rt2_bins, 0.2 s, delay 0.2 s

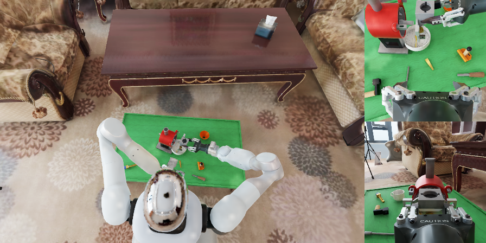R 502 -31 366, 31 91 -27, 95 -32 0, 48. L 303 13 377, 42 -11 -90, -28 -96 -1, 101. Camera -85 -34 1651, 51 2 -86, 8 -100 2

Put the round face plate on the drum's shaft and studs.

0 128 129 128 128 128 128 241 128 128 128 128 128 128 0
